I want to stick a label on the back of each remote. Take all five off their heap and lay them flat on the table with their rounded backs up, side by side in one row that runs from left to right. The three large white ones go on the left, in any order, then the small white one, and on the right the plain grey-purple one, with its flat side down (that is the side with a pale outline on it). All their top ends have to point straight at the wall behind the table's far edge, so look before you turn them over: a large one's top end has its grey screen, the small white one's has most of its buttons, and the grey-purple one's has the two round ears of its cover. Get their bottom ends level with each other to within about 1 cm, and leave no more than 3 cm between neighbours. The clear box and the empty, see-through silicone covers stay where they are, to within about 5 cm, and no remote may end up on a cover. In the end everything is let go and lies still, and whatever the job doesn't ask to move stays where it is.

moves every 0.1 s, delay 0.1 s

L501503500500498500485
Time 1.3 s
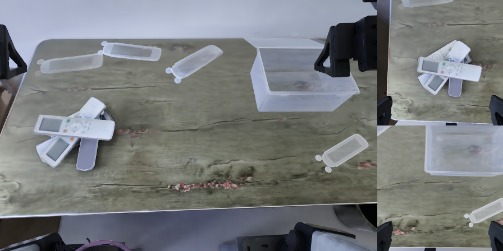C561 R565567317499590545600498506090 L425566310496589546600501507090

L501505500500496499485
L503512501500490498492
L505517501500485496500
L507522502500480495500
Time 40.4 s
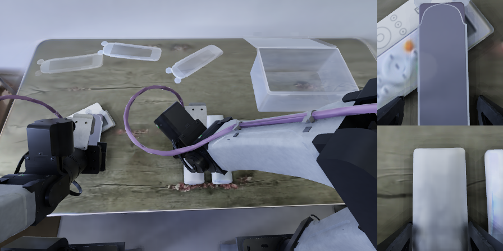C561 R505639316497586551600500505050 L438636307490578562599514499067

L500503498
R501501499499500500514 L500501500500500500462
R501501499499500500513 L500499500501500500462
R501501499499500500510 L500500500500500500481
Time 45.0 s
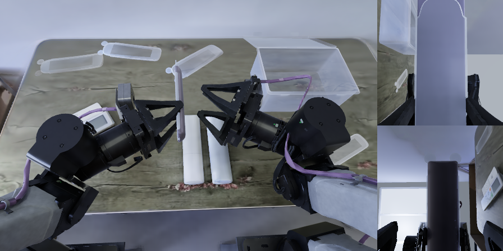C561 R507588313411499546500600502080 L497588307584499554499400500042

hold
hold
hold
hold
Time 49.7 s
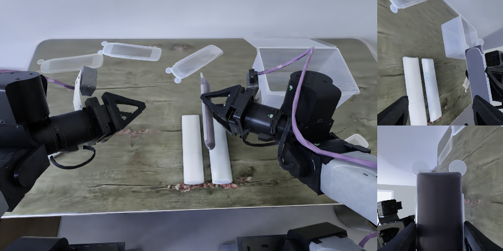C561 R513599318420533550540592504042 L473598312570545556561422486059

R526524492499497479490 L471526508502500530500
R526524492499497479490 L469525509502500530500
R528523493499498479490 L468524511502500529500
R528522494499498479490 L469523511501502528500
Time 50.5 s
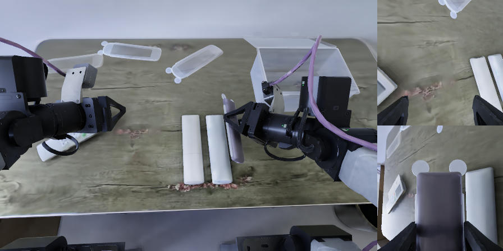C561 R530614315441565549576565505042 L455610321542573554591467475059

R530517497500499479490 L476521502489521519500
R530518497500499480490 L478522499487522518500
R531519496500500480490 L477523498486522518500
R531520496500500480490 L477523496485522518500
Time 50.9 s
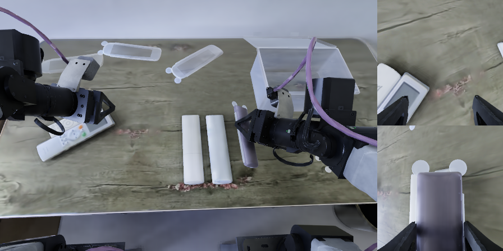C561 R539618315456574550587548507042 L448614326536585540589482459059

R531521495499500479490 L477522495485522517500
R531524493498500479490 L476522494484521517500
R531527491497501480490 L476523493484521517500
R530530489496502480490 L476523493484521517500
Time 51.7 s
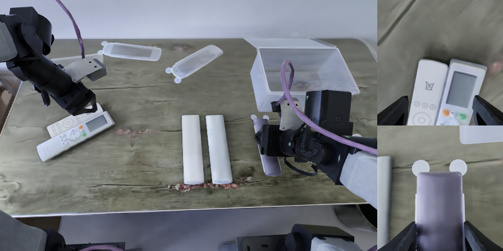C561 R553629313485585551599513506042 L434623333514598515571501430059

R508513499500501493490 L489513486488510507500
R505511498499501494490 L491511487488508506500
R504511497499501495490 L493510488489507505500
R503513496498501496490 L493511490489507505500
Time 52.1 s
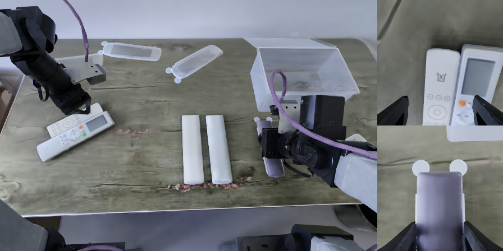C561 R555632314492585552600505506042 L430625334505599509563504423059

R503515495497501496490 L493513489489506504500
R503513495497501497490 L495511488489505503500
R502512495498501497490 L496511489490504503500
R501513495498501497490 L496510489490504503500
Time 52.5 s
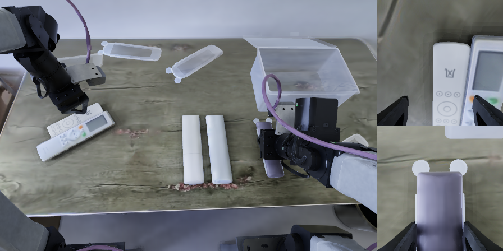C561 R556634314496585552600501506042 L427626334501600506559505419059

R500512495498501498490 L498509488490503501500
R500510495497501499490 L500509488491502500500
R501507495 L502508487492501499500
R501507495 L502508486492500499500
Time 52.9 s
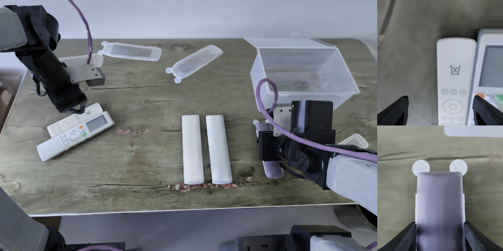C561 R556635314497585553600499506042 L426627335499600505557505418059

R500507494497501501490 L503508486492499499500
R500507494497501501490 L503507486492499498500
R500507494497501501490 L503507488493499498500
R500505496 L502505492495499499500
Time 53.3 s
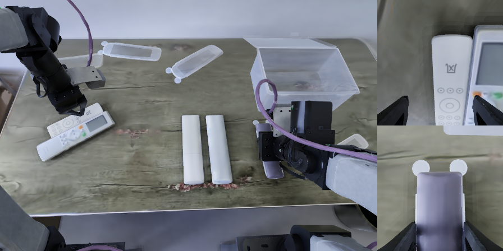C561 R556636313497586551600499506042 L427628333499600501557501418059

R500503497 L502501496
hold
hold
hold
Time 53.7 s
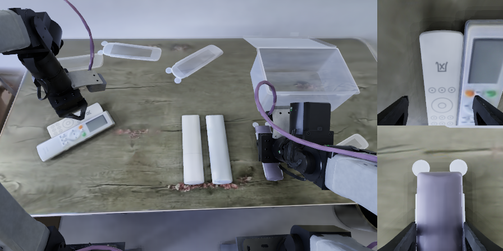C561 R556636313497586550600500506042 L427628331500600498557499418059

hold
hold
hold
hold
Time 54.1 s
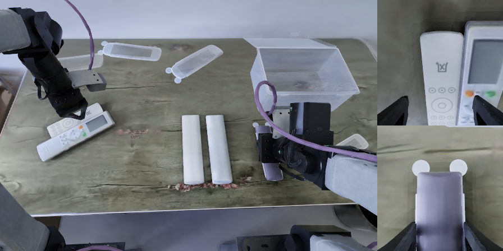C561 R556636313497586550600500506042 L427628331500600498557499418059

hold
hold
L497500496501500499516
L494499492501500497516
L487499479503501494509
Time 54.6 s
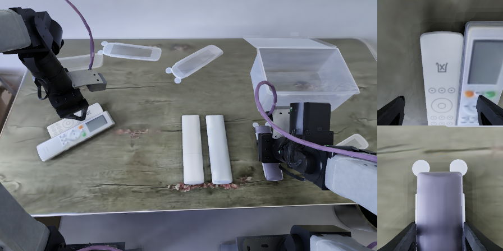C561 R556636313497586550600500506042 L427629331500600498557498418074

L480498468504501491500
L482495473505501492500
L482492476508503492500
L484494476510504492500
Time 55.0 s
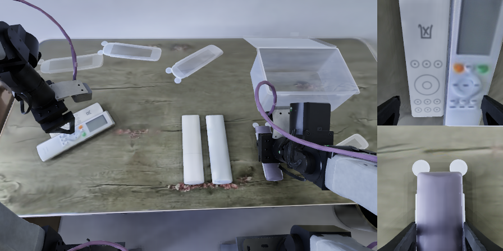C561 R556637313497586550600500506042 L419629320508600499560495420074

L486496470509505491500
L487495479508504493500
L491495485509505494500
L494497487509505495500
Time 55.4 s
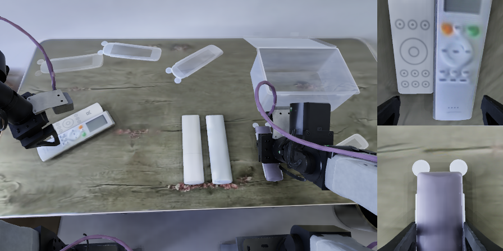C561 R556637312497586550600500506042 L414628313514599504559495420074

L496497485508505495500
L493496486507504495500
L495496490507504496500
L497497491506503496500
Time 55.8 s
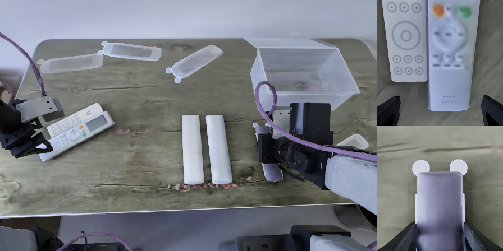C561 R556637312497586550600500506042 L411628309518598508558496419074

L501497493505503497500
L500497494505503498500
L500497493505503498500
L498497491505502497500
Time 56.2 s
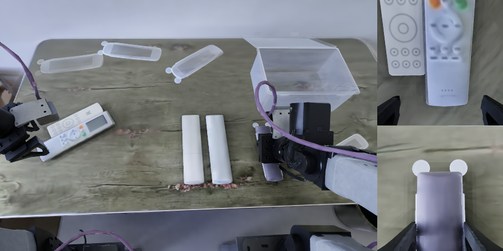C561 R556636313497586550600500506042 L410628307520598509557496418074

L498497491505502497500
L500497494504502498500
L503498496503502498500
L504498497503502499500
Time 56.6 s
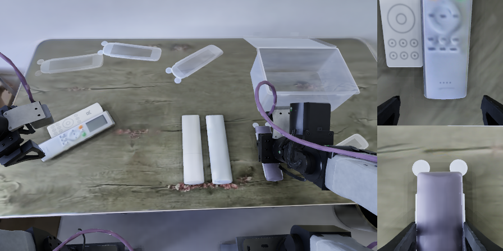C561 R556636313497586550600500506042 L409628306521597511557497418074

L504498497503502499500
L504498497503502499500
L503497498503501499500
L502497499
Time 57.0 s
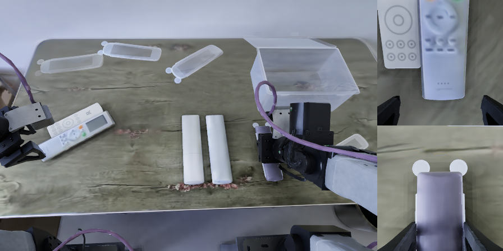C561 R556636313497586550600500506042 L410628305521597511556497417074

hold
hold
hold
hold
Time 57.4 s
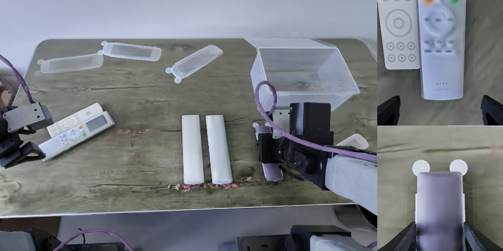C561 R556636313497586550600500506042 L410627305522597513556498417074

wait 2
R500502500 L501507500
R501504500501500500490 L503513501
R501505500 L504519501500500499500
R501506502 L505522503
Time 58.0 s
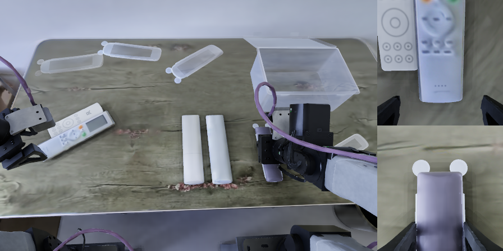C561 R556638311497587550600500506042 L410629304522597513556499417074

R500505504503500500490 L504523505
R501505505 L505525505
R501504504 L505521505
R501502505 L505518505
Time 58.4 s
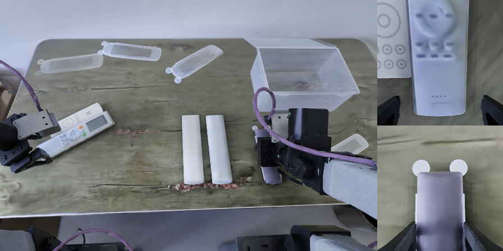C561 R556639312497586551600500506042 L411635305522597514556500417074

R500501505 L504513504
R500502504 L503510503
R500502503 L504508502498499498500
R500502502 L504508501498499497500
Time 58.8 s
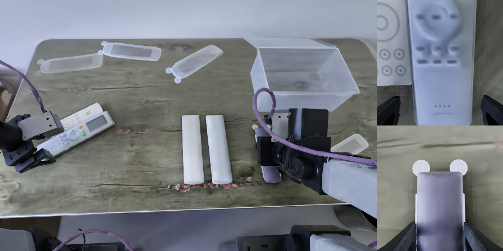C561 R556639312497585552600500505042 L411636306521596515556501417074

R500501502 L505508500497499497500
L504507500497499498500
L503505500
L501502501
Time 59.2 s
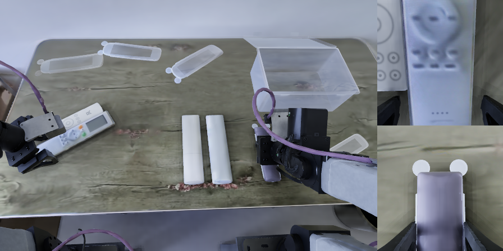C561 R556639313497585553600500506042 L412638306523596513556498417074

R500501499499499500514 L500500501500500500462
R500501499499500500513 L499500501500500500462
R500501499499500500510 L499500501500500500480
R500501498 L499499501500500500486
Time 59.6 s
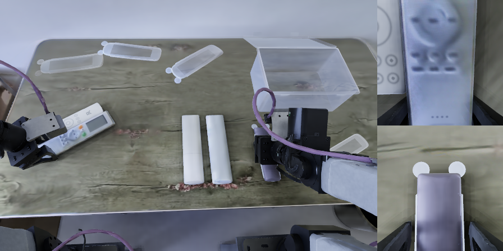C561 R556639313498585553600500505053 L412638306524596513556498417052

R500501498 L499499501500500500486
R500501498 L499499501500500500486
R500497498 L499497500
R500494498 L499494500
R499484498499500503500 L500487500498498498490
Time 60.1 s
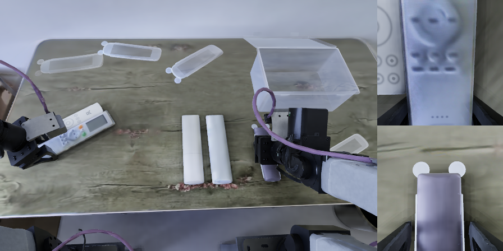C561 R556639313498585552600500505053 L412638306524596513556497417052

R499474499499500505500 L500480499496496495490
R495464502500501511500 L505474498495492491490
R490462503499501516500 L512472495493488486490
R483469498497501520527 L526473490493484482490
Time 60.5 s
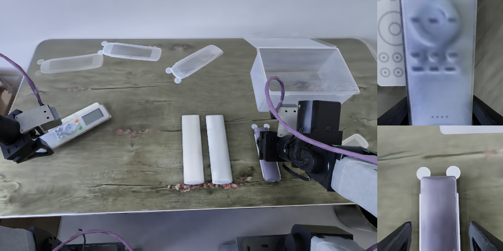C561 R556629314491585552600509503060 L412632308528595511561491422052

R477476495495502523527 L536472489494481479490
R473479494495502525514 L544472489497479479490
R471477497496503526500 L549468491500477480490
R479479500499502520500 L539474492501483484490
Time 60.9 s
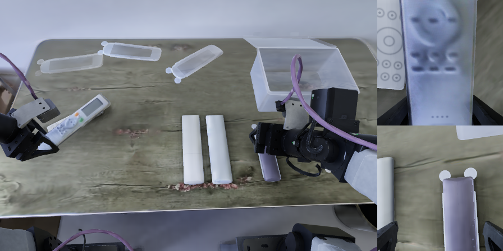C561 R549625312473584548595530500080 L422625305540590515573478435052

R478477502500503520500 L540475495502483484490
R477476502500503521500 L540476496502481483490
R481478503501503517500 L534481496502485486490
R480475504501503518500 L535477500504484486490
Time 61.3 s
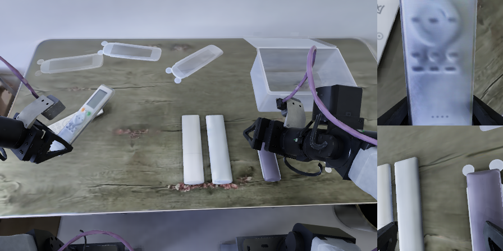C561 R544622311461580546589545496080 L432620303548585521579468447052

R478473504501503520500 L536476501504481485490
R481476505501502517500 L531480500504485487490
R480474505501502519500 L532477502504484486490
R478472505501503521500 L534476504505481484490
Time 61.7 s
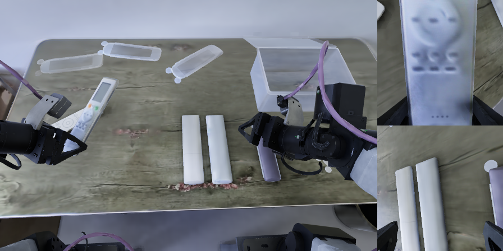C561 R540619311452575546582557493080 L440616302553580529582461458052

R481475505502502517500 L529481502504485487490
R479472506503502518500 L531477502504485486490
R477471506503503521500 L532476504503484484490
R481475505503501517500 L526481504503487487490
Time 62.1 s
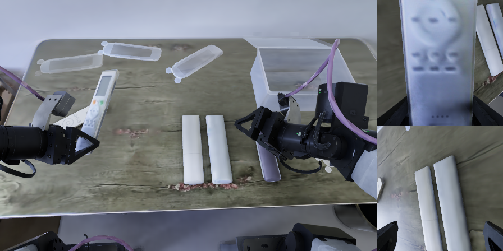C561 R535614312441565548569571487080 L452610300557573537582450472052

R478475503502501519500 L529478503500490484490
R476476500501501521500 L530477505497491482490
R472474499500502524500 L536475503493494479490
R471472500500502525500 L540472501492496477490
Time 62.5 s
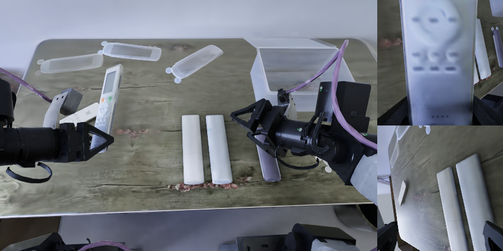C561 R529609312432554549554582484080 L461606299565567535575435484052

R471470501501502526500 L539471501490497476490
R471468502501502527500 L539468502490498475490
R472466502501503527500 L539465503491499475490
R473464503502503527500 L540463504491499475490
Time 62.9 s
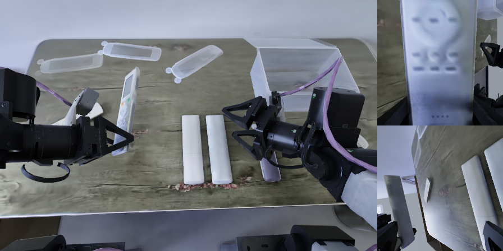C561 R521605311423539550533592478080 L473601296578557525559419499052

R473462504503503527500 L540462504492499475490
R474461504503503527500 L540462505492499474490
R482465505505503521500 L527469506497499480490
R486467506505504519500 L524472504497499482490
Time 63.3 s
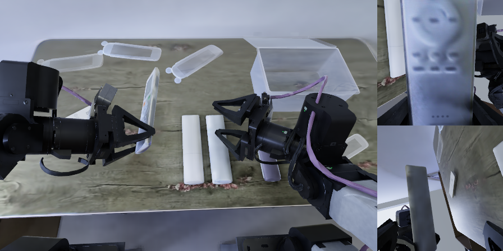C561 R514600311417523551511596475080 L484594296588544519542410512052

R488469506505504517500 L523473503497499483490
R487472504504504516500 L524473501498500483490
R491476503505503512500 L518476501502501487490
R494477503505503511500 L514476504504500488490
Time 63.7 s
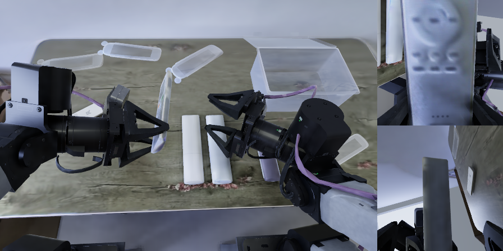C561 R511596312416514552500597474080 L490592295592536516532408522052

R495479503505503510500 L513477504505500489490
R494482501504503509500 L513479502505501490490
R494483500505502508500 L511479501505501490490
R495483500505502507500 L510478502507501491490
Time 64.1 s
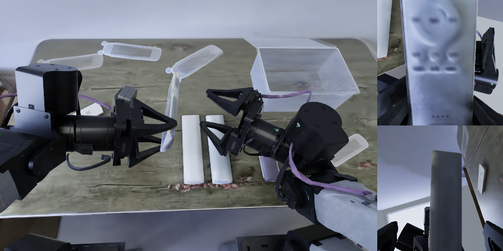C561 R509594313416507554492596474080 L494589296594529515524407528052

R497485501505502506500 L508481501507500492490
R496486500504502506500 L508481501508501493490
R496486499504502507500 L508481501508501493490
R496488499504502506500 L507481501509501493490
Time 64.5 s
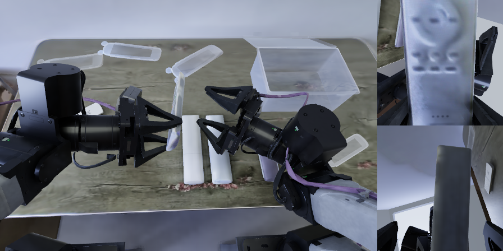C561 R508592313416504555488596474080 L496588296596526515520407531052

R498488499504502505500 L504484501509500495490
R499488500505502504500 L502486501509500496490
R500489499505501503500 L501486501510500497490
R500490499505501502500 L501487501511500497490
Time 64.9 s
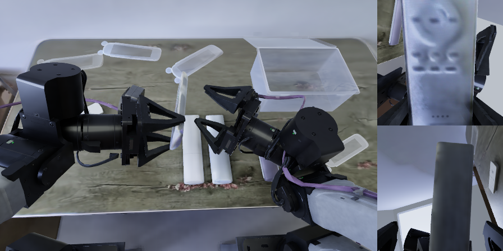C561 R507592313417502556486596475080 L497587296596523515518407533052

R500491498504501502500 L501488501511501497490
R499492498504500502500 L501488501510501498490
R500493498503500501500 L501490502508501498490
R500494499 L500493501506500499490
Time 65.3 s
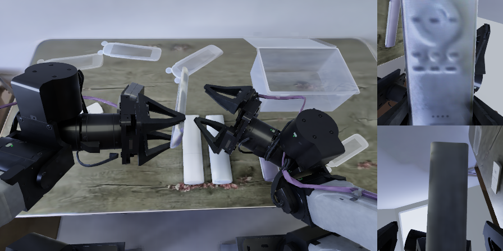C561 R507590313417500556484596477080 L497585296597521516516405527052

R500497500 L500496501504500499490
hold
hold
L500502500
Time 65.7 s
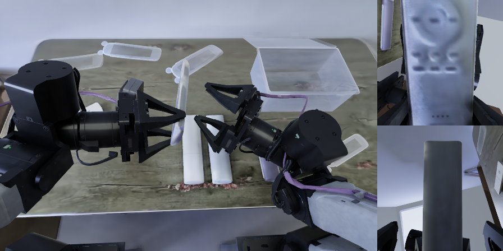C561 R507589313417498556484596479080 L497583296597519517515404523052

L500502500
L500502500
L500502500
hold
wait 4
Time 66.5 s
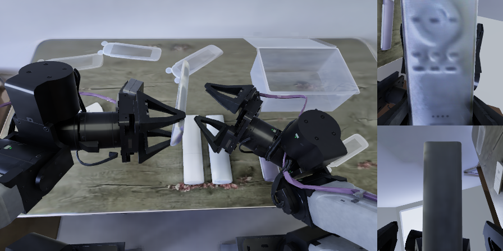C561 R507590313417499556484596478080 L497583296597519516515404523052

hold
R494500505
R488500509499501500500
R482498514
R481493518502503501500
R483491519503503501500
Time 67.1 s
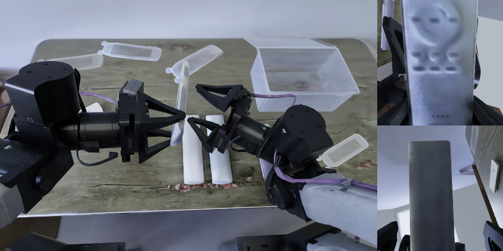C561 R502593315416503555486595473080 L497583296597519516515404523052

R485490518503504501500
R489489515504503502500
R491490512504503502500
R496492509504503502500
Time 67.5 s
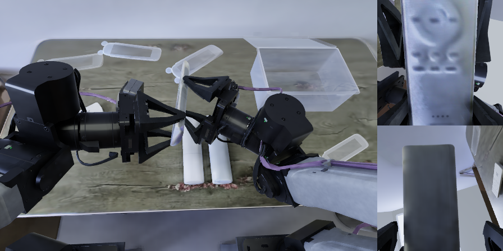C561 R497593320417504556486595473080 L497584296597519516515404523052

R498490506504502502500
R499489504504501502500
R499489504504501502500
R499490503503501502500
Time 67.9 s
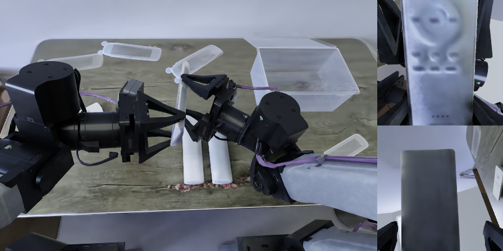C561 R497592320418503557486595474080 L497584296597519516515404523052

R500491503503501502500
R499492502503501501500
R500494501
R500497500501500501460
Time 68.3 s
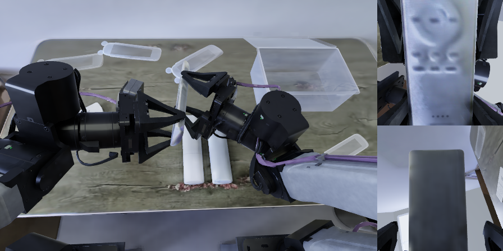C561 R497591321418502557485596476080 L497584296597519516515404523052

R500498500501500500460
R500499500500500500477
R500499500500500500486
R500499500500500500486
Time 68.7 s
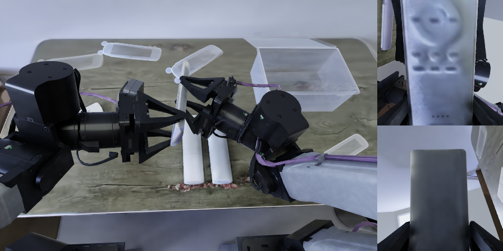C561 R497591321418501557485596476052 L497583296597519516515404523052

R500499500500500500486
L500501500499500501524
L500501500499500501524
L500501500499500501517
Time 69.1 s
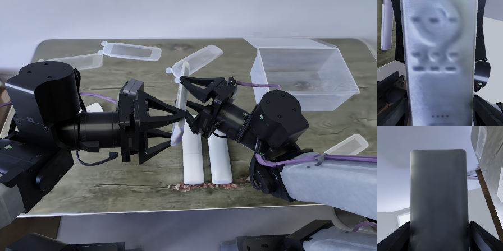C561 R497591321418502557485596476052 L497584296597519516515404523074

hold
R500498500
R500497500
R500497500 L496497500501500500492
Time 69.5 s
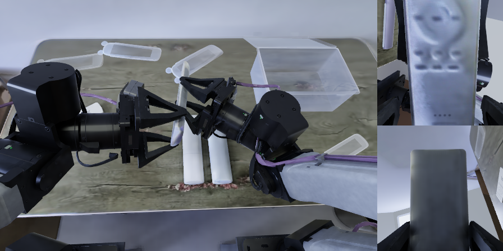C561 R497591321418502557485596475052 L497584296597520516516404524074

R501497500 L492496500502501501492
R500499499501499499490 L482496499504502504495
R499502499501499497490 L473496498506504506500
R498508499501498491490 L467502498509505510500
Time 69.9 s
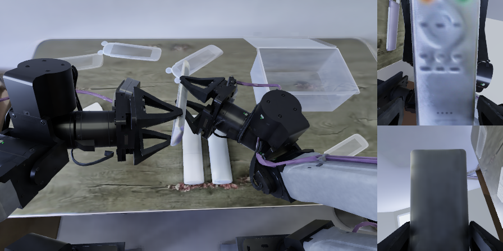C561 R497590321418502557486596477052 L493583298596523518520404520066

R497513498502497486490 L467512496509507513500
R495519497502496481490 L468523497510508516500
R494525495501496477490 L470527497511508518500
R493532494500495474490 L470527499514507519500
